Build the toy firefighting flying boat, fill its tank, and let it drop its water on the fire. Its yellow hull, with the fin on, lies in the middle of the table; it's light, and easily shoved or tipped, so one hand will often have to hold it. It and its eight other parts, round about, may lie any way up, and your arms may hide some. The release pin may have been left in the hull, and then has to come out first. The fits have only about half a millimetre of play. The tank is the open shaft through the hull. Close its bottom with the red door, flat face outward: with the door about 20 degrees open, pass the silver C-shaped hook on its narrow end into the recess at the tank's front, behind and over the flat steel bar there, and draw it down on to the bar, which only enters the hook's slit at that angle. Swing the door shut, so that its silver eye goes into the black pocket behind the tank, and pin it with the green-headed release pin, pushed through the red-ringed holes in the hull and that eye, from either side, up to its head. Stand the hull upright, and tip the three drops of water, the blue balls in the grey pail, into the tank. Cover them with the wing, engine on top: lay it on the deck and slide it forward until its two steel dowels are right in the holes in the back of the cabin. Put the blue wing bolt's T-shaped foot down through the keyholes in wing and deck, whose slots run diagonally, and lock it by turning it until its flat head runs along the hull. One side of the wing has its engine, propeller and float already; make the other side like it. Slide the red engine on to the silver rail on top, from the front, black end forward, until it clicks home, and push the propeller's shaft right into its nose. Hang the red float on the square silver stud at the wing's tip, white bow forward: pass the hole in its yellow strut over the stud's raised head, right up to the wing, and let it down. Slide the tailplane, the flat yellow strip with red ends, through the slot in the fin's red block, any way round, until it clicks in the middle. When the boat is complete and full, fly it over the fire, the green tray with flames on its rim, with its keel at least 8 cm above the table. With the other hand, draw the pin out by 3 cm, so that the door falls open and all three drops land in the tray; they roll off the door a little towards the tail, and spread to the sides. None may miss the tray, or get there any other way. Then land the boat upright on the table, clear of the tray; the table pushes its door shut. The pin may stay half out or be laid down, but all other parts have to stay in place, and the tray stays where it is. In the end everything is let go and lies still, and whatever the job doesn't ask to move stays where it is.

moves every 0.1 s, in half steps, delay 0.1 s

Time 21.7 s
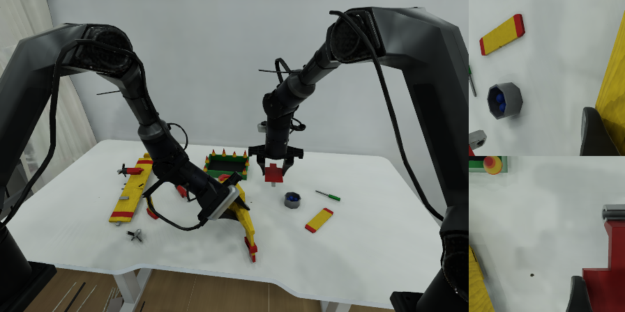C530 R530600396503598519599499488049 L506609364571570500434567465030

R497444412477490507490 L508432497508506499490
R482444412477490509490 L509442489512510502490
R474446413477488509490 L508454481517512504490
R477458430481490509490 L506468481517510504490
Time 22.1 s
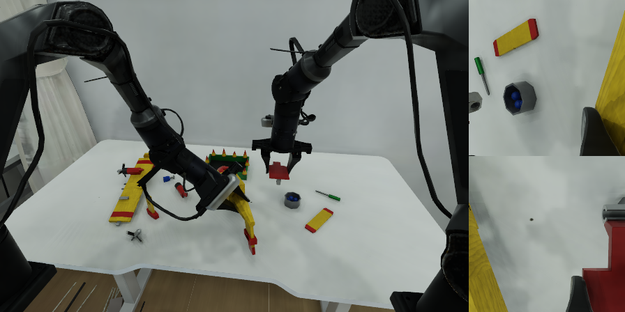C530 R529591385497600509600504491049 L506601363570571501433567469030

R473460429481488509490 L503478473519512508490
R470458425481486511490 L502482469521514509490
R473464433483488508490 L503484473521512507490
R463462434483488508490 L498486470521514507490
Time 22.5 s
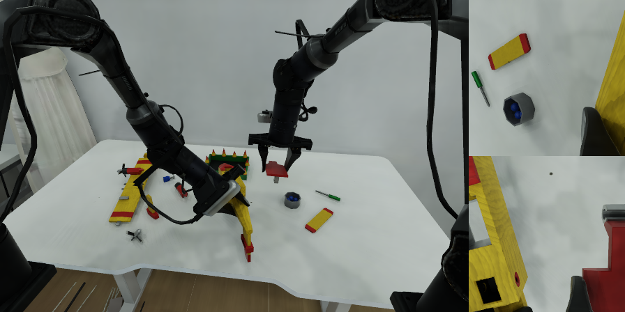C530 R524584376491600501600509496049 L505600357566575502427565478030

R457460435483488510490 L496486468523516509490
R461466445485488508490 L497486474519514510490
R459470451487488508490 L499486474519514510490
R458476459487490508490 L501486474517514508490
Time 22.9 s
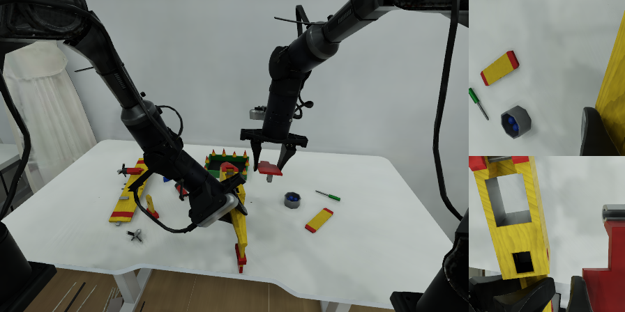C530 R518580369487599493599513500049 L503600352561579504422561488030

R459476465489490508490 L503488473517514508490
R470480474493492507490 L504488485513512504490
R477492479495494505490 L515486490513510504490
R482500484496494503490 L521486491510510503490
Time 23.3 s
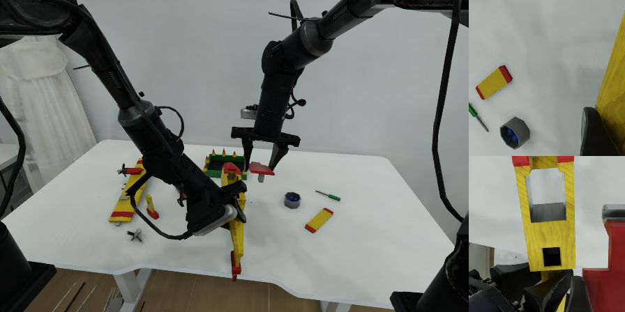C530 R513577366483598489599517502049 L502601348557582505418557495030

R484502486496494503490 L527484490510510503490
R484504488 L532480496510508501490
R489506489 L528480500510506499490
R491508489 L528482500508506497490
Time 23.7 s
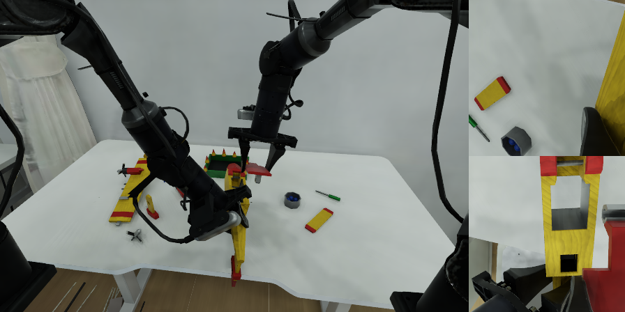C530 R511578365482598488598518503049 L504601345554584505416554500030

R493510491 L529482502508506497490
R493512491 L533482502508506497490
R493510491 L527484505508504497490
R495508491 L521486505506504497490
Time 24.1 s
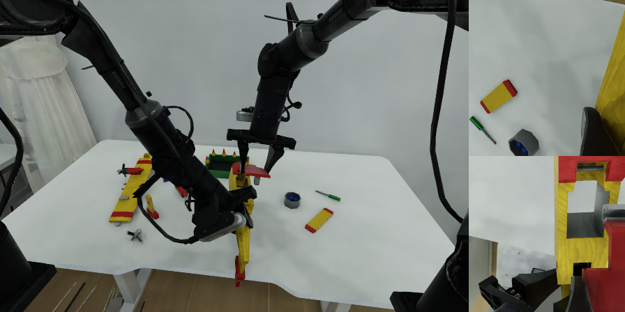C530 R511579365482598488598518503049 L506600344554584505416554502030

R497506490 L515488506506504497490
R497506490 L515488506506504497490
R497506490 L515488506506504497490
R497506490 L515488506506504497490
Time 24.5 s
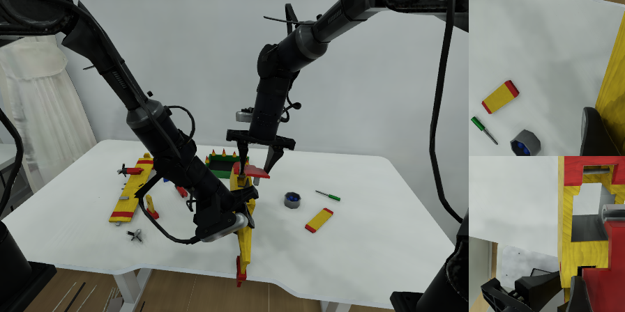C530 R511579365482598488598518503049 L506600345554584506416554502030

R497506490 L513490504504504497490
R499504492 L508492503
R501502496 L504494501
hold
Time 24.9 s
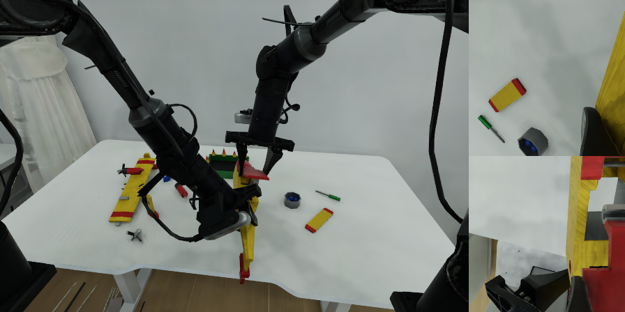C530 R510579364483598487598518504049 L508599345555583506416555504030

hold
hold
hold
R498510502
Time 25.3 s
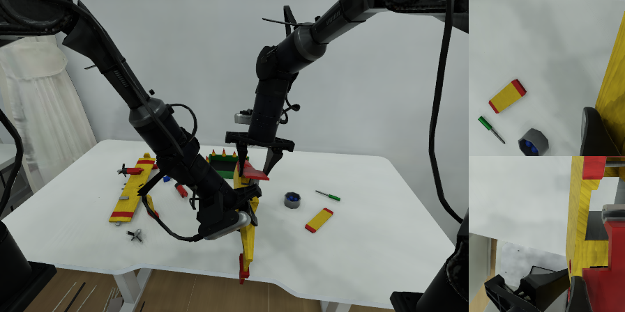C530 R510579364483598487598518504049 L508599345555583506416555504030

R494522503
R494520503
R494520503498500498490
R493518505
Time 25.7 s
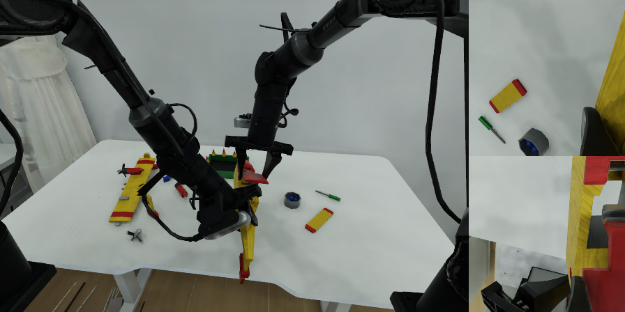C530 R510583364483598486598518504049 L508599345555583506416555504030

R493518505
R491510509
R491506511
R491508511502500502490
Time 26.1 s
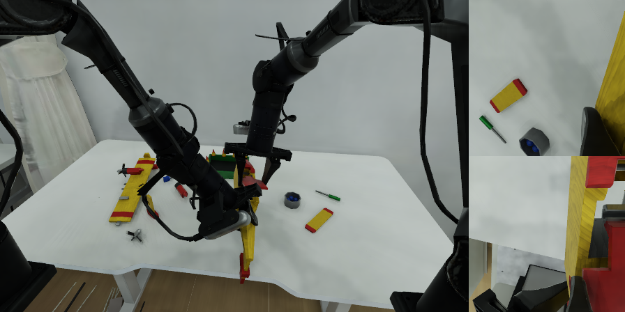C530 R510586363484597484599516504049 L508599345555583506416555504030

R489510511
R489508509
R491502509
R493498509
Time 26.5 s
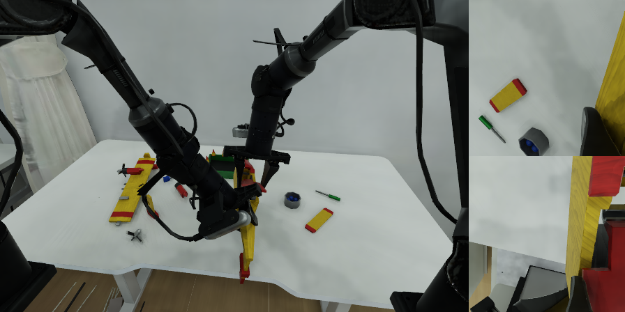C530 R509588363484597483599517504049 L508599345555583506416555503030

R493498509
R493498509
R495498507
R497498506
R498498502
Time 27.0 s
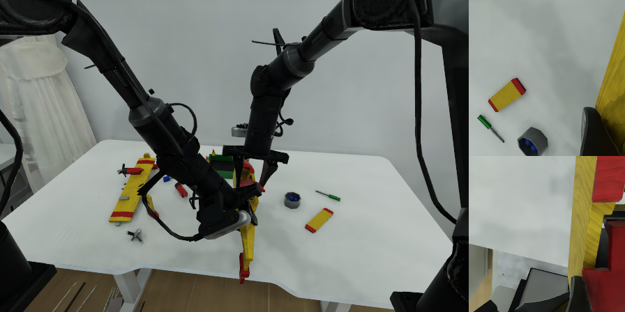C530 R509588364484597485598517504049 L508599345555583506416555503030

hold
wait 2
R501498506
R500496512502500502490
R502498516
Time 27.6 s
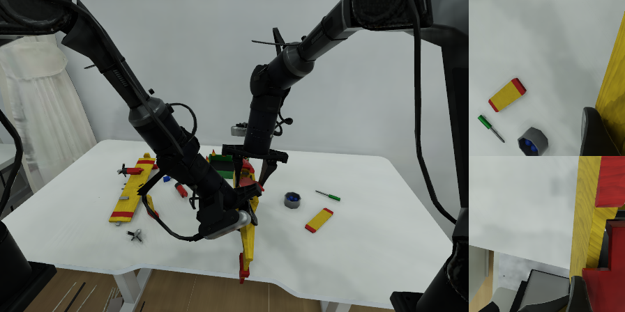C530 R508587365483597485598518504049 L508599345555583506416555503030

R502500518504500499490
R502500516
R502498516506500501490
R502498518510502501490
